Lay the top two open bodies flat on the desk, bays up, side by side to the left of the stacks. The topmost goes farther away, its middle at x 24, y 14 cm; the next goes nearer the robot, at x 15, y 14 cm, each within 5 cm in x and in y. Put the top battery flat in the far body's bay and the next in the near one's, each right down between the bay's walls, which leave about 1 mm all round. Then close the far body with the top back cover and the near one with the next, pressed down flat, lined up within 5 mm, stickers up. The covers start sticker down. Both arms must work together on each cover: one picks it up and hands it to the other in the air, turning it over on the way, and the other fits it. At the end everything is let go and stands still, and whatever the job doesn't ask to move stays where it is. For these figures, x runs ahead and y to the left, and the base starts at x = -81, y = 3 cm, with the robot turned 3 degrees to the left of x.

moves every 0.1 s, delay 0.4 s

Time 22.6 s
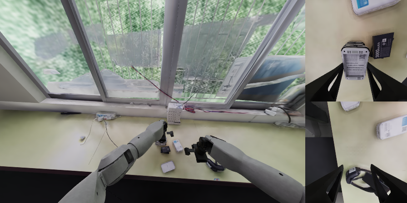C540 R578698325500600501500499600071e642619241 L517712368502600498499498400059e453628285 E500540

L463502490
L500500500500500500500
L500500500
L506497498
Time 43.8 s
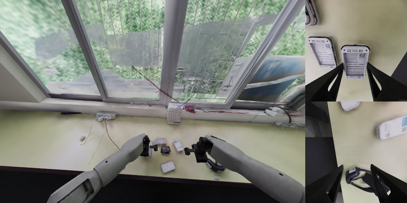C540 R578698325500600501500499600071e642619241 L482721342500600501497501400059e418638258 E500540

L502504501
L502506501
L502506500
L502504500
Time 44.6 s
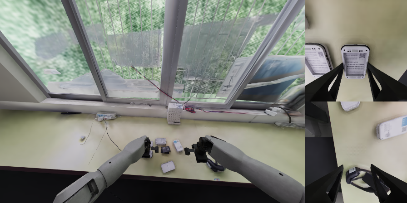C540 R578698325500600501500499600071e642619241 L483726342501600501497501400059e422639258 E500540

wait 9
L500499500500500500514
L500499499500500500514
L500498499499500500511
L500496502
L500496502
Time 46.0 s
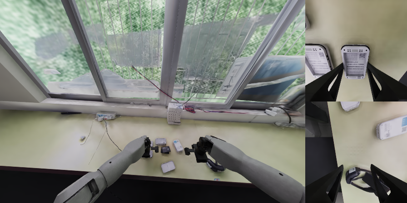C540 R578698325500600501500499600071e642619241 L484726343501600501497501400062e422639258 E500540

L500496501
L500497501
L501478502
L503460502
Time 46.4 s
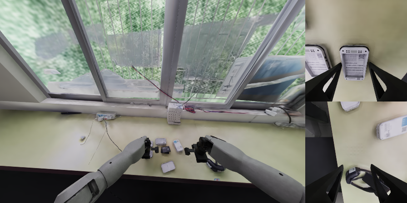C540 R578698325500600501500499600071e642619241 L484727342501600501497501400072e422640258 E500540

L513459505501498501492
L519466512502495501492
L530479513502494500500
L541487509501494499500e533508506
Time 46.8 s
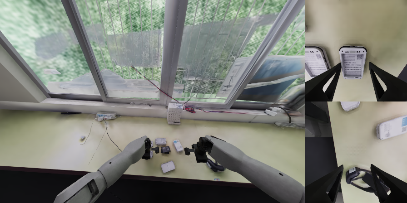C540 R578698325500600501500499600071e642619241 L486721339502600498495498400072e422639259 E500540

L539492506501494499500e536510503
L540494505500494499500
L537497503499493500500
L532496506500494500500
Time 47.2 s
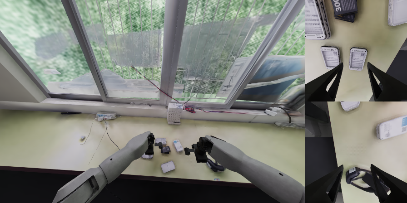C540 R578698325500600501500499600071e642619241 L494712344500600500504500400064e425638262 E500540

L534495507501495499500e538506499
L531494509501495500500e540506497
L530497504500495499500
L524501497498497499500
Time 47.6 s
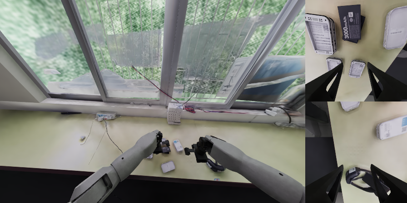C540 R578698325500600501500499600071e642619241 L508712345500600499513499401064e438641264 E500540

L514506499
L507507502e522504491
L505507502e523506488
L510507497
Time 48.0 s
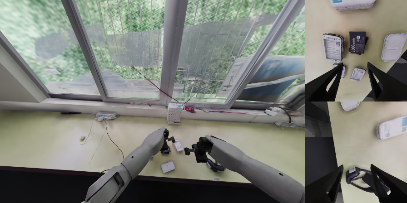C540 R578698325500600501500499600071e642619241 L519710349501600501519501402064e450643264 E500540

L512508493
L507506499
L504505502e518502491
L504504503e521503490
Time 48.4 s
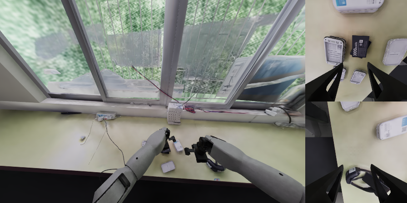C540 R578698325500600501500499600071e642619241 L521712350500600501521501402064e457644263 E500540

L507503497
L507502493
L501500498
hold
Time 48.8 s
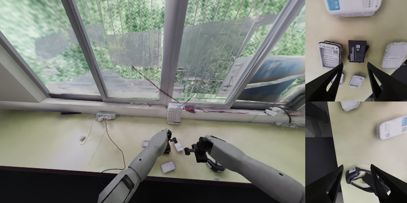C540 R578698325500600501500499600071e642619241 L521715352500600502522502402064e462645261 E500540

L498498501
L498498501
L499498500
hold
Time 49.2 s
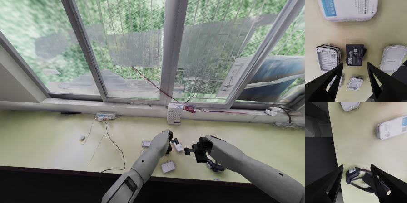C540 R578698325500600501500499600071e642619241 L524716349501600500521500402064e465646260 E500540

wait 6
L502503501
L503507501
L503508501
L507506500e515499495
L507503500e516500494
L508504498
L508506497
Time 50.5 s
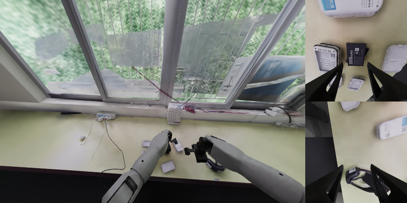C540 R578698325500600501500499600071e642619241 L523718350500600500521500402064e466646259 E500540

L506506499
L505502499
L504499500
L504498501
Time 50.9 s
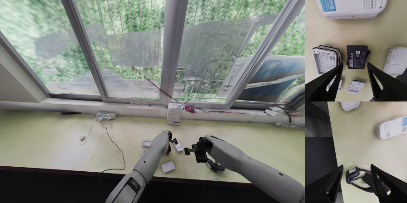C540 R578698325500600501500499600071e642619241 L524720350500600500521500402064e470646258 E500540

L503498501
L503498501
L503498500
L502498500
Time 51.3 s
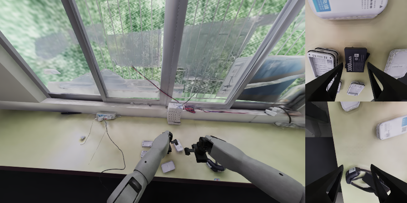C540 R578698325500600501500499600071e642619241 L525722350500600500521500402064e471646258 E500540

L502498500
L501497501
L501498500
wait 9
L500498500501500500477
L500498500500500500477
L499499500500500500488
L499499500500500500493
